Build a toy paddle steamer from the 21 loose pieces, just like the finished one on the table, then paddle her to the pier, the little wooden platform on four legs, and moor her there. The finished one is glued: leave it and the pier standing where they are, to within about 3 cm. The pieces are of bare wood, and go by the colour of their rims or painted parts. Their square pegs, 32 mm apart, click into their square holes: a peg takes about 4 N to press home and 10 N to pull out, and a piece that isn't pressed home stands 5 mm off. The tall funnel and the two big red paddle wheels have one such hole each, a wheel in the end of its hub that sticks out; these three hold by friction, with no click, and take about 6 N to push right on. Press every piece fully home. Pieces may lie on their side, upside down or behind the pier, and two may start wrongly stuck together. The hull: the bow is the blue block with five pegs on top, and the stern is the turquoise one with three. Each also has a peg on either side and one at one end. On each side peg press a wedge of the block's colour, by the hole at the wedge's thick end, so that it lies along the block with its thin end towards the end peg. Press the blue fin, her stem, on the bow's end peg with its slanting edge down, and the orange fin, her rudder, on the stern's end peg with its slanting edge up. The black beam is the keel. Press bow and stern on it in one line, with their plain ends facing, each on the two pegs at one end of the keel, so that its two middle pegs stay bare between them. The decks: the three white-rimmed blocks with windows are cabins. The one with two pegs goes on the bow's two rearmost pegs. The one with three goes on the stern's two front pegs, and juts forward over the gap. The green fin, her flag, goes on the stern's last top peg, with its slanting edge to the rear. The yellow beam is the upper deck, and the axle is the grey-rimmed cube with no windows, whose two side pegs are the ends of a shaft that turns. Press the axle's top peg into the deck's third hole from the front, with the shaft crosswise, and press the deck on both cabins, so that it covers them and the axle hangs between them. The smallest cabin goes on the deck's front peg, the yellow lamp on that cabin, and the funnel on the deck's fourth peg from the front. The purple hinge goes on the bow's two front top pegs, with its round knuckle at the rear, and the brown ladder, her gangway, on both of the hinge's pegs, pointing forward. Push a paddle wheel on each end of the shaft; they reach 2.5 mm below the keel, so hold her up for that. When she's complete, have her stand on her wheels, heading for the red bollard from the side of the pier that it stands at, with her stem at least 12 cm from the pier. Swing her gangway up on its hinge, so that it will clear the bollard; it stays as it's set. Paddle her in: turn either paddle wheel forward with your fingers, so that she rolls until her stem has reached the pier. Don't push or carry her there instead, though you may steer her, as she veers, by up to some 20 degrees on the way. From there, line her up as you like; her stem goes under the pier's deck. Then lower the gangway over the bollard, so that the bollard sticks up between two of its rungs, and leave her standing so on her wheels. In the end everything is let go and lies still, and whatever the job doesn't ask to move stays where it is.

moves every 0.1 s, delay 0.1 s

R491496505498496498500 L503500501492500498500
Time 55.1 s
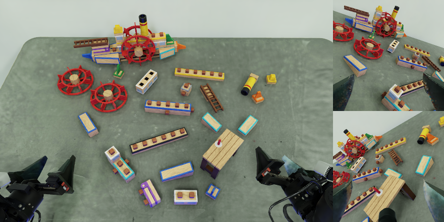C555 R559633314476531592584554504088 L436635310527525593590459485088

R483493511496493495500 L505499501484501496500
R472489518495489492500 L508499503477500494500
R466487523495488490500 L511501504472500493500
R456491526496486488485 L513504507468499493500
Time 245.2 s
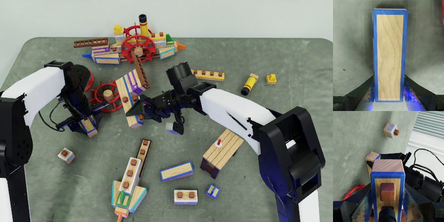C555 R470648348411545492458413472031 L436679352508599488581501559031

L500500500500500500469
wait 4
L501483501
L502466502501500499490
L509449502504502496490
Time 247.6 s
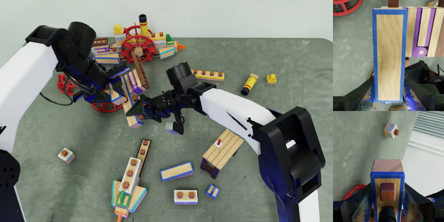C555 R470648348411545492458413472031 L465638356542590514586455526031

L502497501
L502497501
L502498501
L501498501
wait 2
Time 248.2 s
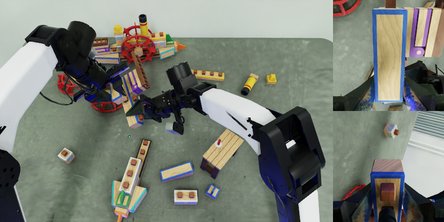C555 R470648348411545492458413472031 L466637356543589514585454526031

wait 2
L501503499499500500490
L502505499498500501490
L503505500
L502505500
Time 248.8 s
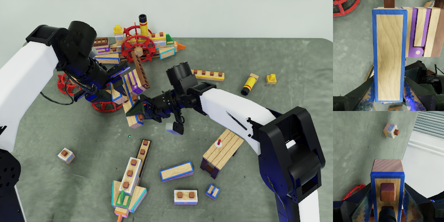C555 R470648348411545492458413472031 L466637356543589513585455526031

L500503500
L499502500
L499502500
L500502500
L499502500
L500502500
hold
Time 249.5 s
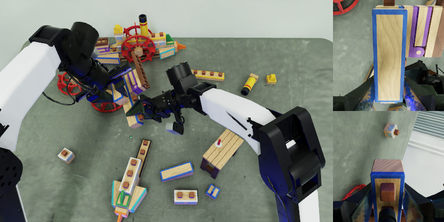C555 R470648348411545492458413472031 L467638356543589513586455526031

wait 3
L500501501
L501502501
L501502501
L501502501
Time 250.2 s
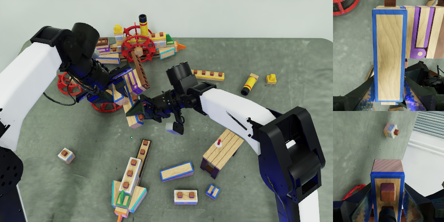C555 R470648348411545492458413472031 L467639356543590513586455526031

L501502501
L501503501
R499496499501499502490 L501504501499500500490
R497492498502498503490 L501505501
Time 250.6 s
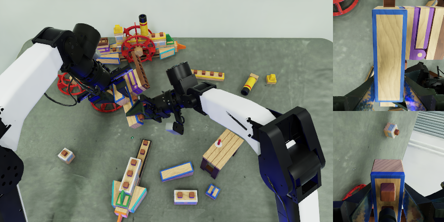C555 R470648348411545492458413472031 L468640356543589513586455526031

R495486497503496505490 L501507501498500501490
R493480495505495507490 L501508500
R492478494505494508490 L502509500
R491476493505493508490 L502510500
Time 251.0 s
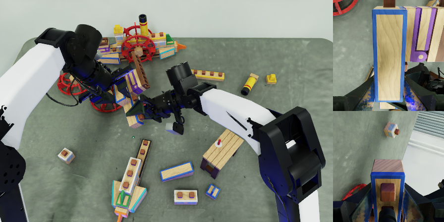C555 R470648348411545492458414472031 L468641357543589512586455526031

R491476493505493508490 L501508500
R492477493505493508490 L501508499
R496489496502497504490 L500503499
R500501499498500500490 L499499499500500501490
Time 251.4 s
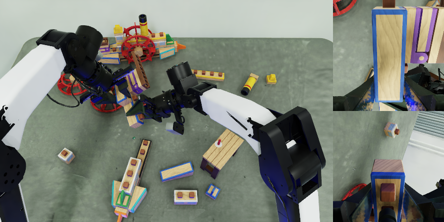C555 R471648348411545493458414472031 L468641357544589513585455526031

L498499498
L499500498
hold
hold
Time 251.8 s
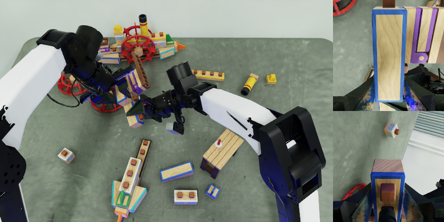C555 R471648348411545492458414472031 L468641357543589513585455526031

hold
hold
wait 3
L499501499499500500519
L499501500499500500519
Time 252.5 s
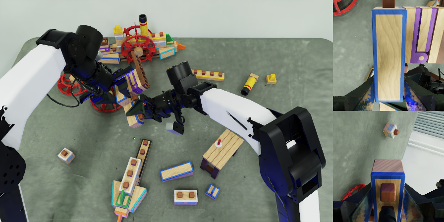C555 R470647348411545492459413472031 L468641357543589513585455526032

L500500500499500500516
R501502500 L501499502
R501502500 L501498501
R501502500
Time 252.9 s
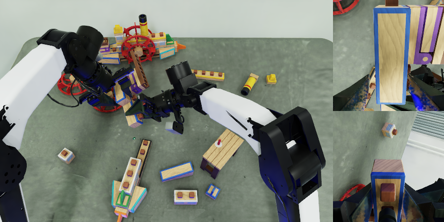C555 R470647348411545492459413472031 L468642357542590512586457527048

hold
L493485499501500499500
L486471497
L477462493506498499500
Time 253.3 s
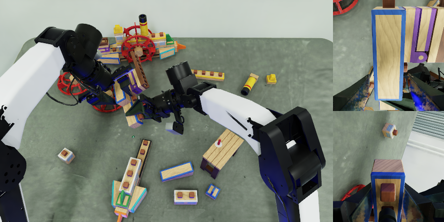C555 R470647348411545492459413472031 L466637357543589513585455527048

L472460490509497499500
L470463488515495499508
L469469487519493499508
L471474487521493499505
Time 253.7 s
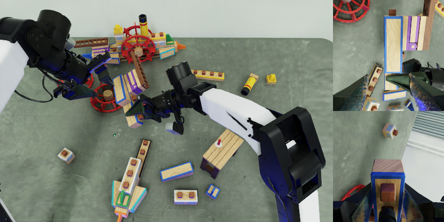C555 R470647348411545492459413472031 L455623351543585529583450525055

L472476488523493499500
R512488502502502500490 L488481494518499501500
R524475504503505500490 L503483500514505503500
R537459504505509501490 L527490508507516506500
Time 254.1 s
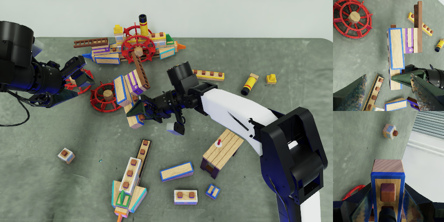C555 R474644348411545493458413473031 L450616348542576549582445516056

R544453504506510501490 L543493511503523508500
R549453498506511499490 L554499510500527509500
R552456494506513498490 L557503504499528510500
R554458487506514498490 L558509498499529510500
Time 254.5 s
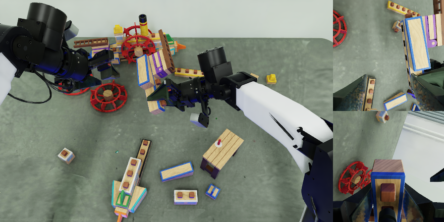C555 R489628348410543507456414472031 L466614352548579538587452492056

R554460484507514499490 L558514493499530510500
R555464478507514498490 L553525486500529511500
R555467474507515498490 L549533481501529512500
R554473467507516498490 L541542477503528515500
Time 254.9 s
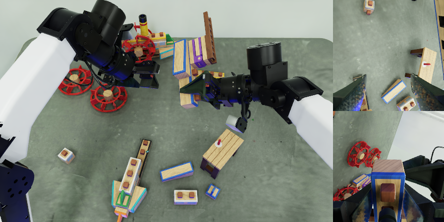C555 R510612341413542527451417472031 L489621349548586518583461460056

R552478464507516497490 L536548475505528516500
R546485463507516497490 L531552472506529516500
R541491463507515497490 L529553471507529515500
R532497469505513497490 L524552468507530515500
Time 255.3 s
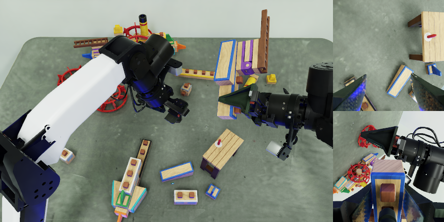C555 R530603325422539549444421475031 L504642337533594504566481427056

R526500474504511497490 L522551466507531515500
R515502487502507498490 L517547467507529513500
R507501496501504498490 L513543468506526512500
R503501501 L508535478505519509500
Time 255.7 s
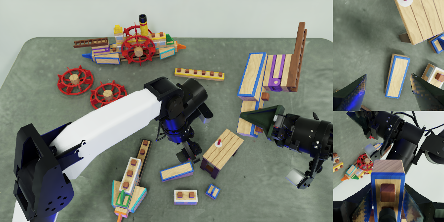C555 R536603319427539557441422477031 L510661323516599501537495407056

R503500501 L506531485504514506500
R502500500 L502518495502507503500
R502499500 L501507499501503501500
hold
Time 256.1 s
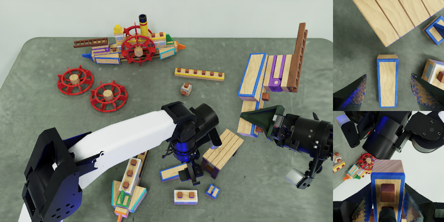C555 R536603319428539558440423478031 L511668319511599502526499403056

hold
hold
hold
hold
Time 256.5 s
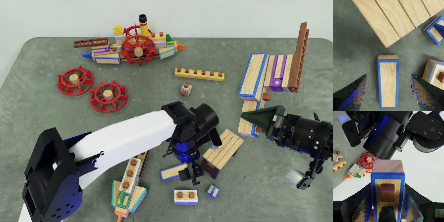C555 R537603319429539558440423478031 L511668319511599503525500403056

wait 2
L502508501501500500500
L504517502502499500500
L504523501
L503525500
L503519500
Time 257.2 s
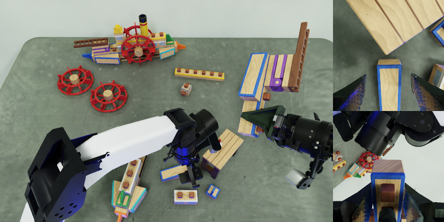C555 R537603319429539558440423478031 L512675319510599504525501403056

L503514501
L502507500500499499460
L501504500500499500460
L501502499499499500460
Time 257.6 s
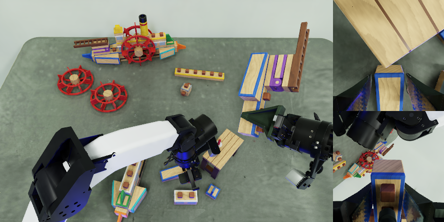C555 R537603319429539558440423478031 L512679320511599505525502403031

L501501500499499500469
L501501499499499500469
L500501499499499500469
hold
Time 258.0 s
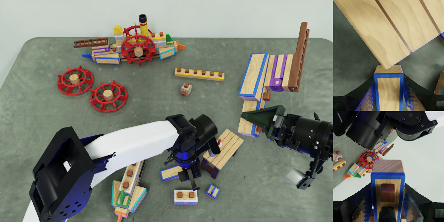C555 R537603319429539558440423478031 L512679320511599504526502403031

hold
hold
hold
L500483501501499499490
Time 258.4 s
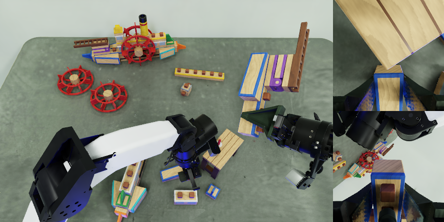C555 R537603319429539558440423478031 L512679320511599504526501403031

L499466503502498498490
R496501504492501505490 L494447510508490494490
R493502508483503509490 L489437517512483490490
R488505512473506513490 L481434522516476485490
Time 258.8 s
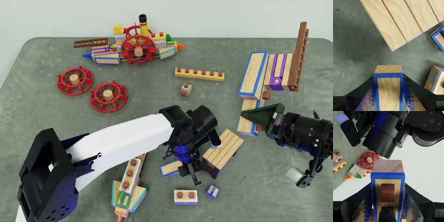C555 R536603321428541556442420485031 L511663322517598512536505407031

R485506513466507515490 L476435525519471481490
R484509515462510515490 L472435523519469477490
R482511514460511515490 L470435522519468475490
R480513513458512513490 L465447516514467472490
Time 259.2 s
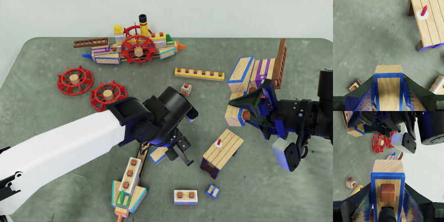C555 R529605327425551543457414527031 L501640328531586541569510428031

R479514514458513512490 L462458512510466470490
R479517513457514510490 L461476506504467468490
R478519512457515508490 L461487502502468465490
R477521510457516506490 L466497499501470465490
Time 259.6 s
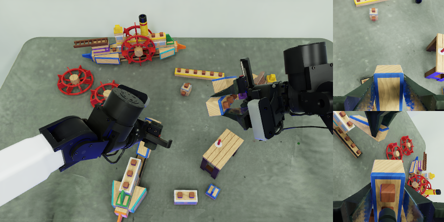C555 R521610333425560527475436572031 L485632329538570561591483462031

R476523508457516504490 L472498498501472465490
R475525507457517502490 L494497501505474473490
R474527505457518500490 L512494505509475481490
R474529503458519498490 L531490500513477487490
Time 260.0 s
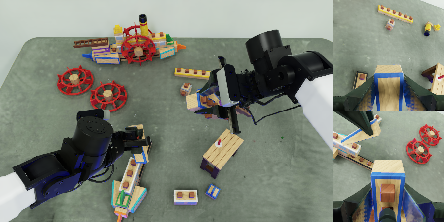C555 R511619336427568509493479598031 L483635328538555574588455489031

R474530501458519496490 L539488494516477490490
R477527497462517495490 L541485482518478489490
R480525493466516495490 L537483474519478487490
R485515486477511496490 L526484476517482487490
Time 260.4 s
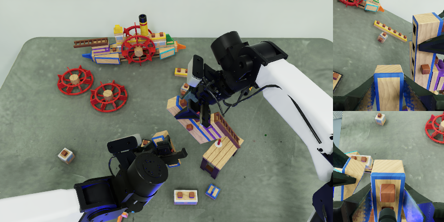C555 R502628337431572492513523596031 L500634321523537590585448499031

R489507481484508497490 L517487481514485488490
R494502486491504498490 L508491496510490491490
R499500494495502499490 L504495508506494494490
R501501498497501499490 L499495509503496497490
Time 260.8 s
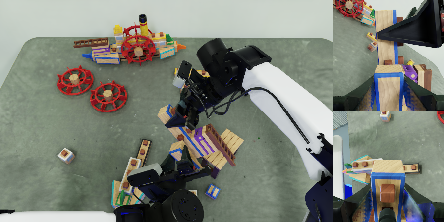C555 R498629332433573488519533593031 L507633318517524596579438502031

R502503498497501499490 L497495504502497499490
R501504497497501499490 L497494501
R501503497497501499490 L496494501
R501502498 L496494501
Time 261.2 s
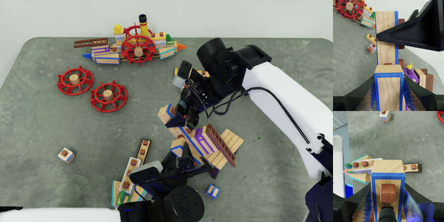C555 R499630332433573488520534592031 L507634318516524596578438502031

L496495501
L497495501
L498497500
hold
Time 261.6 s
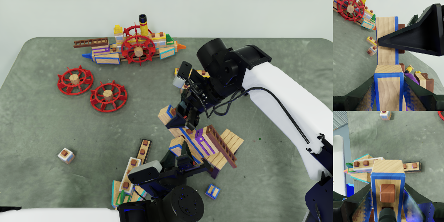C555 R499630332433574487520534592031 L506632319514522596578438503031

hold
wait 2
L501502500498499500490
L502503501496499500490
L502504502496499500490
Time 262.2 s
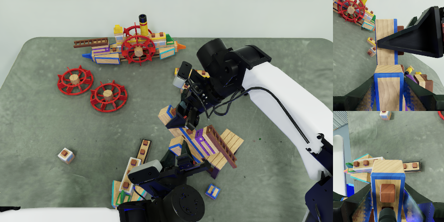C555 R499630332434574487521535592031 L506632319514524596578438504031

L501505502
L501504502
L501503501
L501502501
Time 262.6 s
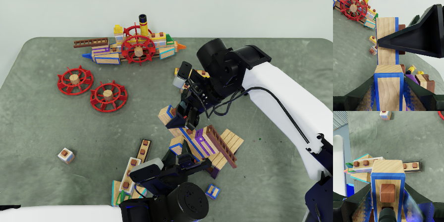C555 R499630332434574487521535592031 L506633319513525596579438506031

L501502501
L501502501
hold
hold
hold
